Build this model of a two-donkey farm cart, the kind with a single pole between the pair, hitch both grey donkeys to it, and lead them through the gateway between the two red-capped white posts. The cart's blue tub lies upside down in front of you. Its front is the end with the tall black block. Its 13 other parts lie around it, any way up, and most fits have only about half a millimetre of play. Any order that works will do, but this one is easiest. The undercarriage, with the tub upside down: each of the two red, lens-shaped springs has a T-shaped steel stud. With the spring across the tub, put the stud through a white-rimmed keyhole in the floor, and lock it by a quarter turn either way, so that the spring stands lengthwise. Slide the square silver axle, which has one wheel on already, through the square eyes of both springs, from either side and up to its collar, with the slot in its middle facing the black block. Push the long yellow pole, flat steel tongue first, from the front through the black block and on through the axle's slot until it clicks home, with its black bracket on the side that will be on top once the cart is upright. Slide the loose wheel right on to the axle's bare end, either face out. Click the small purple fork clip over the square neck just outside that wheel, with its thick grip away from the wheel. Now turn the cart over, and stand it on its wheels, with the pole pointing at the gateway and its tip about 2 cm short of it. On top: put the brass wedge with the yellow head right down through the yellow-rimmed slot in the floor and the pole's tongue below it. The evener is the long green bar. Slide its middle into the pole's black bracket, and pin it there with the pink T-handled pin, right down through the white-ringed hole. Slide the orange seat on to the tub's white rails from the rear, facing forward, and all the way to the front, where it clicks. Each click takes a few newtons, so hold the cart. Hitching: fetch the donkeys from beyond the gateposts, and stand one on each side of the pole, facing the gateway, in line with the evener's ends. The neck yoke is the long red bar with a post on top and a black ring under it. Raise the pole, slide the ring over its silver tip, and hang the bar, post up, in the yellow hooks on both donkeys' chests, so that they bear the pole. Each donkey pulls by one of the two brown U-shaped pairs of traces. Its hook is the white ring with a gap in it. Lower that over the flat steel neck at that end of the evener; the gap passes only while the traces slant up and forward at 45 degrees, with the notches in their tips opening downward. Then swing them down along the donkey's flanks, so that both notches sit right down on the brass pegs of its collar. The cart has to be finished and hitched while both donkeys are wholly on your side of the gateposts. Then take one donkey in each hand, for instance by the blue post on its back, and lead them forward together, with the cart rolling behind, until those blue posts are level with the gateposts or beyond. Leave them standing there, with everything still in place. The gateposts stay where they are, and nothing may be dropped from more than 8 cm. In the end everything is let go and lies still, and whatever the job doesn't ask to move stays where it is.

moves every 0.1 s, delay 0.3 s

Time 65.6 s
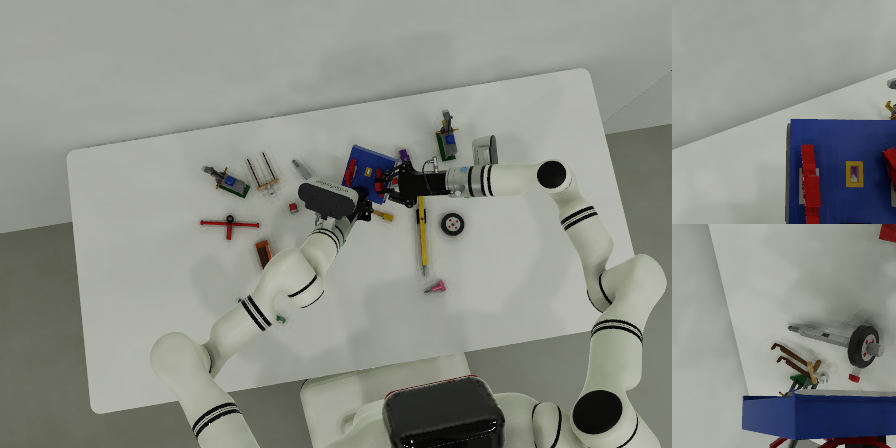C581 R517798315412547505518544412017e612753264 L508805312529575559594489468022e442741231

L503501497497490495490e509515496
L504500497498490495490e510516496
L505501496496487493490
L504500497497491495490
L502500499499497498490
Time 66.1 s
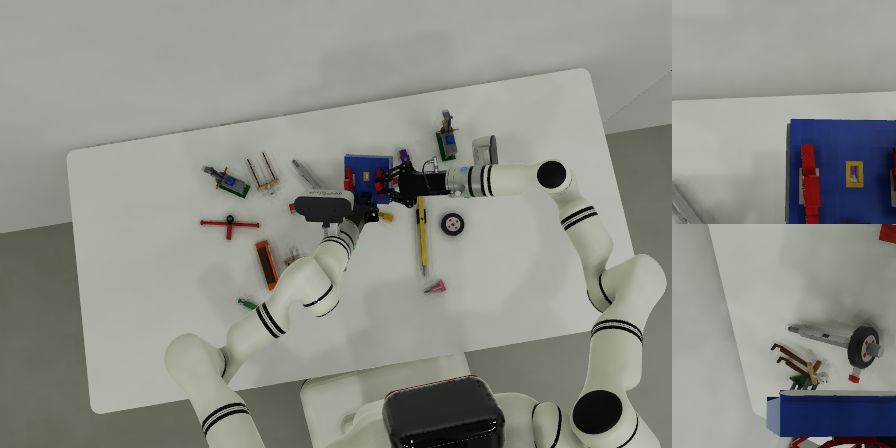C581 R517798315412547505518544412017e612753264 L510805309524576560597475493022e446748230

hold
hold
hold
R500499500499500501514
R500499500499500501507
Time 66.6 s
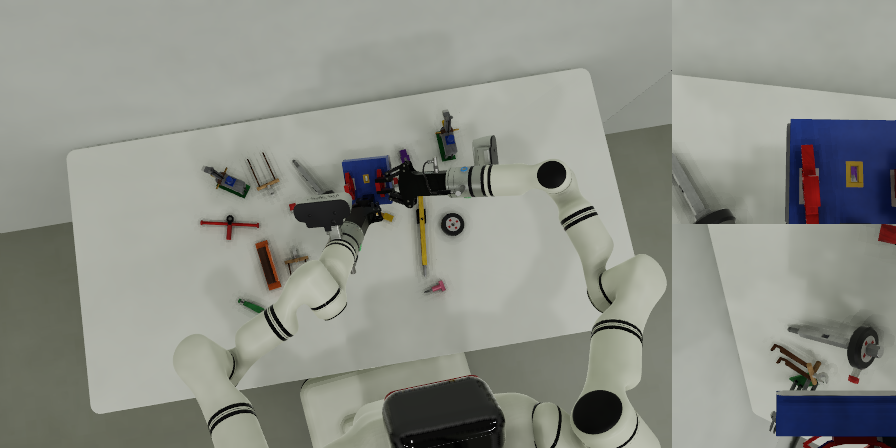C581 R517798315412547505518544412017e612753264 L511806309522577560595470503022e449751230

R499500500500499500505
R499500498
hold
hold
R509496499
R518491498
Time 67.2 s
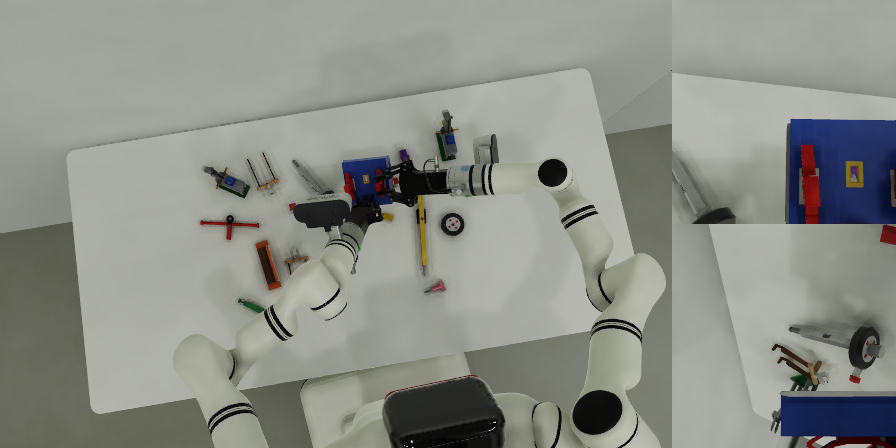C581 R517798316412546505518544412024e612752264 L511806308522577560595469504022e449751230

R521488500
R517486498
R506491497505498499500 L487502492497502503490
R497496497510497497500 L474504484493503505490
R492498496511496496500 L466505482492503505490
R493499497511496495500 L466505482492503505490
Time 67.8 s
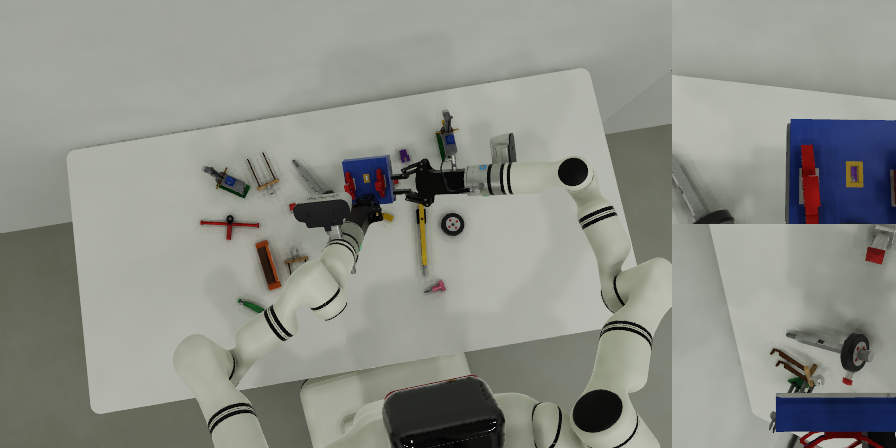C581 R525795315412548505519545413024e617750263 L511806308523577559595470503022e448750229

R493498497511495495500 L466505481491503505490
R493498497511495495500 L467504481492503505490e486494493
R493498497511495495500 L467505481492503505490e487496492
R492497497511494495500 L468507479490504505490
R492497497511494495500 L468506481491503505490
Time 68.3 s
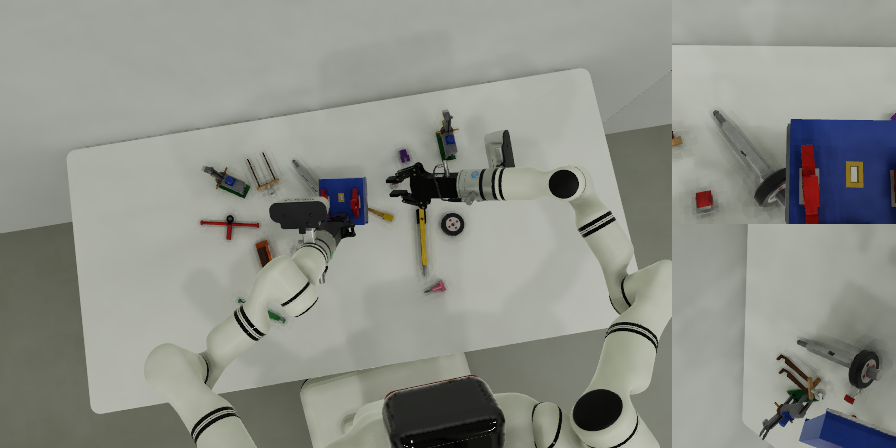C581 R523796314416554510529559424024e620749262 L496807299519586547598479499022e439744227

R491497497511494495500 L467504482492503505490
R492498496511494495500 L467505480491504504490
R492498497510495495500 L467505480491503504490
R492498497510494494500 L468505480491503504490
R492497496511493494500 L468504480491504504490e494497495
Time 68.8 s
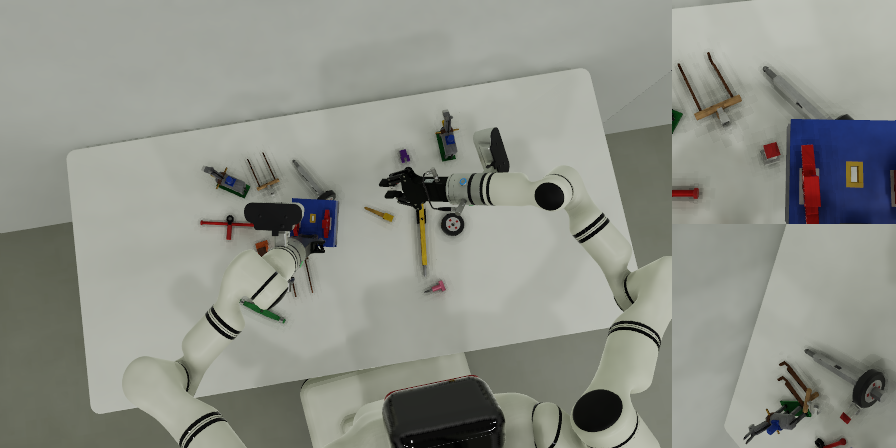C581 R520796313421560514542569440024e620747263 L481810289515594532599487492022e433740224

R492497496510494494500 L468504481491503504490e495498495
R491498496511493493500 L482504487494501502490
R489498496514490491500 L495502495
R489498496515489490500 L500501498
R489499496514490490500
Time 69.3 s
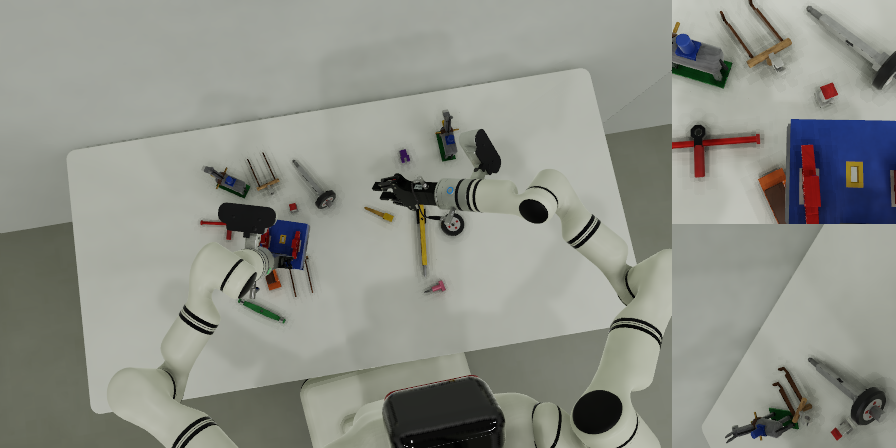C581 R517797312427566518555572458024e619744265 L466812280510598517599492487022e430737221

R489504496513490490500
R489510495513489490500
R488517493512488489500
R488522493512488489500
R488524494512489489500
